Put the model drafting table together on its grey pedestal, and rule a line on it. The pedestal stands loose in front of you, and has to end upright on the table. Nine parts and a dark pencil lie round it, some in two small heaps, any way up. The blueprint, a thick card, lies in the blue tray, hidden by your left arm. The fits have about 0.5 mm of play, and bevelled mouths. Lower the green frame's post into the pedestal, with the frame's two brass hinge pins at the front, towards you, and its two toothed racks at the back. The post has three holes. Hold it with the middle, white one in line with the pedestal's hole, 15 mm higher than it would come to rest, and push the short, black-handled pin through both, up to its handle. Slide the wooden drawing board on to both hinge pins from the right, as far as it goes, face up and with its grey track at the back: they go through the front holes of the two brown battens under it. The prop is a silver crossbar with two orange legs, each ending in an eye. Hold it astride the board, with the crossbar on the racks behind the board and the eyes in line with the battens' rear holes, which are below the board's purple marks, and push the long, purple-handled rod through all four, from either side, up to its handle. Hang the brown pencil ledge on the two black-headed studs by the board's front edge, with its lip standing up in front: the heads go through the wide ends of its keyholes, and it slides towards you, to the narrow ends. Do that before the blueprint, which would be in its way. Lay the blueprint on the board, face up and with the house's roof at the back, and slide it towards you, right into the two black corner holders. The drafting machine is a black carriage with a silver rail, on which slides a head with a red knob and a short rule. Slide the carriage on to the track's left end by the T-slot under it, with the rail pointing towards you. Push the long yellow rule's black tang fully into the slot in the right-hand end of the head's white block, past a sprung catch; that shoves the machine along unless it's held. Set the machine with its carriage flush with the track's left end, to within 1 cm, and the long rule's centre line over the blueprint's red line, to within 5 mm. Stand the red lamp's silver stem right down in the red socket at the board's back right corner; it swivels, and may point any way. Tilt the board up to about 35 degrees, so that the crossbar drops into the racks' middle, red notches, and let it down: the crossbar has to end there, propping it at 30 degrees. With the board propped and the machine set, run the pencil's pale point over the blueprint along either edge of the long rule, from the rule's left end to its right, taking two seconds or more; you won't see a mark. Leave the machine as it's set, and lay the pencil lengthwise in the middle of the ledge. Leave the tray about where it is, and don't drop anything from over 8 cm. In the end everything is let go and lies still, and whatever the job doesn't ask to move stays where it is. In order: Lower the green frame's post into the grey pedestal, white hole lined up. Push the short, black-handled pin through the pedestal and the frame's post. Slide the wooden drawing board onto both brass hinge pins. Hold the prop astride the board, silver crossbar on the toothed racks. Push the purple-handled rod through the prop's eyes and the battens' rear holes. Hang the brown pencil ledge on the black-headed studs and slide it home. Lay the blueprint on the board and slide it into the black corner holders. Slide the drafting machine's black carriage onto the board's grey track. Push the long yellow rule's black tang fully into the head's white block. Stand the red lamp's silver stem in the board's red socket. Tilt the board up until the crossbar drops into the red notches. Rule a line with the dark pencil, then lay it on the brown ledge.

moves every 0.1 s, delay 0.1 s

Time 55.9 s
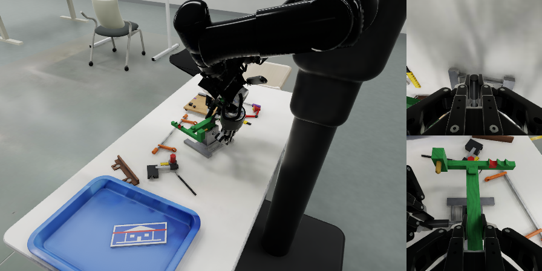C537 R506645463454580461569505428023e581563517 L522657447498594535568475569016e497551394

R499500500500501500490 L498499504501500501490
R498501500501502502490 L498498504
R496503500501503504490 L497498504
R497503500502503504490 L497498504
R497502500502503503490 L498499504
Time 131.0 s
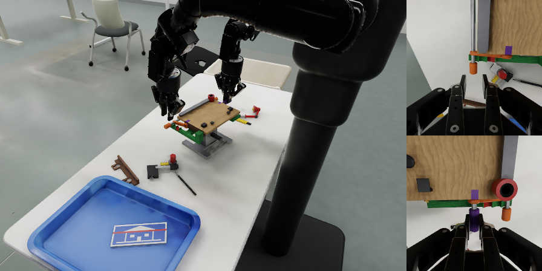C537 R523638486494600503573507432016e562532509 L470632449490599513428484568030e499526403

R494500491
R495500492
R495500492
R495500492
R496500493
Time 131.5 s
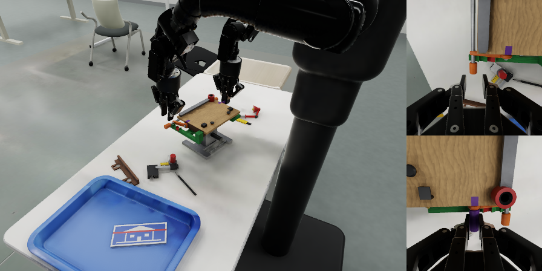C537 R521638484494600503573507432016e561532508 L470632449490599513428484568030e499526403

R497500494
R497500494
R500500500500500500490
hold
hold
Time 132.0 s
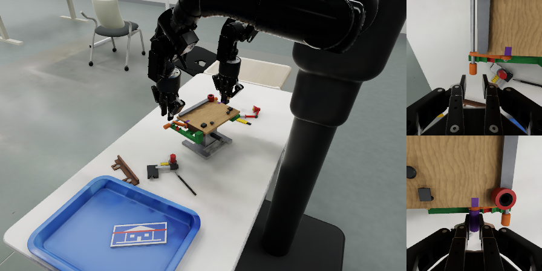C537 R521638484494600504573507432016e561533507 L470632449490599513428484568030e499526401

hold
R499500499 L496498491502492498500
R498500498 L492497483505485497500
R498500498500500500517 L489497475507477496500
R498500498500500500517 L486498469508472496500
R499490497500500500514 L485500465509469495500
R501480497 L485502463509468495500
R502471496 L484505462510467495500
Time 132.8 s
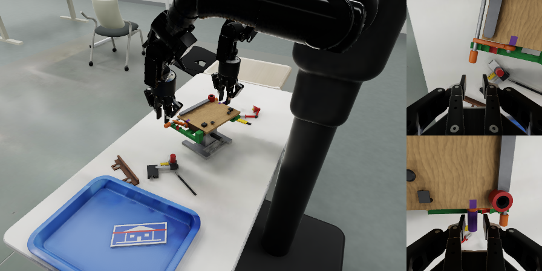C537 R521637484494600504573507432032e561531507 L466631441490598518414482547030e496525393

R502464497 L484507461510466495500
R511467502501496500500 L484510460510465495500
R519472507502492500500e507465510 L484512459510465495500
R531476514504487500500e511462513 L484514459510465495500
R540479520505483500500 L484516459510465495500
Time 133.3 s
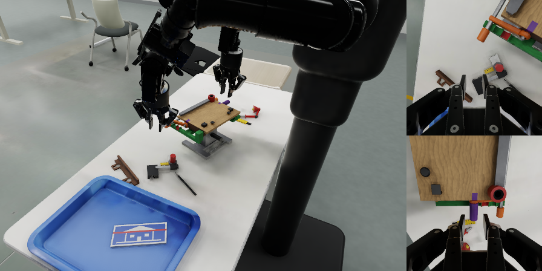C537 R523629484494600505575508435032e563524510 L461633431487596524403483515030e494527382

R536484518504486500500 L487514467507473496500
R540485520505484500500 L487516467507473496496
R543485522506482500500 L487518466508472495500
R544485522506481500500e517467512 L485522464509469495500
R544486522506481500500e517468511 L483525462510467495500
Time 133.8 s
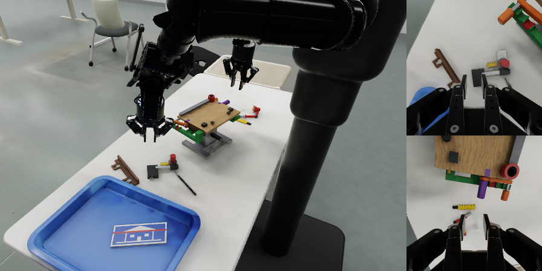C537 R536624491492599509586511450032e567515514 L457639421484595528402489483026e494532372

R534489516504486500500 L482528461510466495500
R525492511503490500500 L482531460510466495500
R516495507501494500500 L482532462509467496500
R510497504501496500500 L484532465508470496500
R506498502 L485530469507474497500
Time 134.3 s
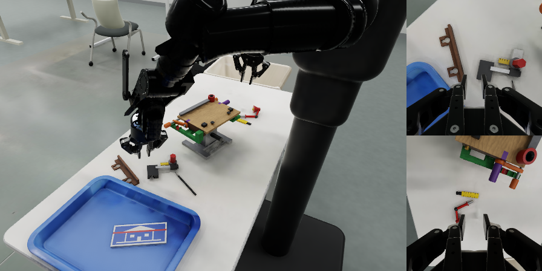C537 R542621494491599511590513459032e570509516 L452647412479593531412496453026e495539366

R504499502 L489524475505480498500
R502500501 L490522483504485498500
L492520489503490499500e504522497
L494519494502493499500e503521500
L496517498501495499500
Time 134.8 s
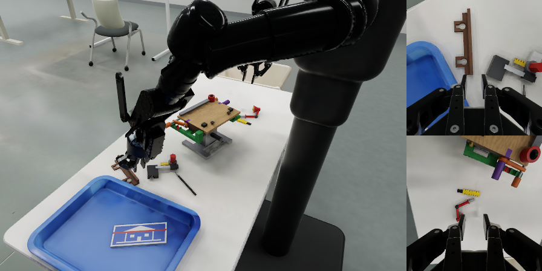C537 R543621494491599511591513461032e570508516 L450652407476592531419499441026e496545365

L497515499501497499500
Re498497496 L498513500
Re498497496 L498512500
L498511501
L499510501
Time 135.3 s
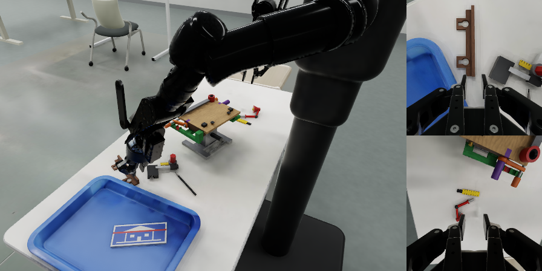C537 R543621494491599511591513460032e570508516 L448656407476592531420500439026e496549366

L499508501
L500506500
L500504500
L500503500
L500502500
